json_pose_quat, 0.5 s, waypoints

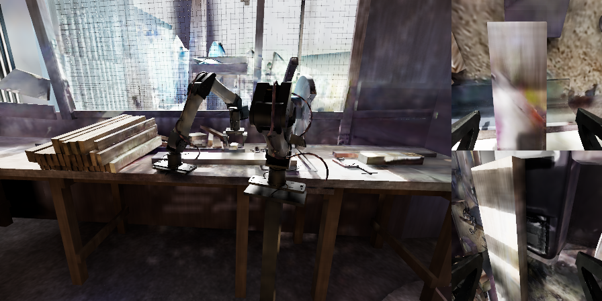R 209 -200 95, 60 17 -78, -73 -28 -62, 90. L 392 95 60, 9 1 -100, 32 -95 2, 89. Camera -741 -364 356, 88 40 -27, 42 -91 0
{"right": {"position": [0.209, -0.200, 0.095], "rotation": [0.255, -0.774, 0.541, -0.208], "gripper": 0.090}, "left": {"position": [0.392, 0.095, 0.060], "rotation": [0.004, 0.985, 0.165, 0.047], "gripper": 0.089}}

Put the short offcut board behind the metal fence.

{"right": {"rotation": [0.255, -0.775, 0.541, -0.207]}, "left": {"position": [0.385, 0.097, 0.056], "rotation": [-0.001, 0.986, 0.165, 0.035]}}
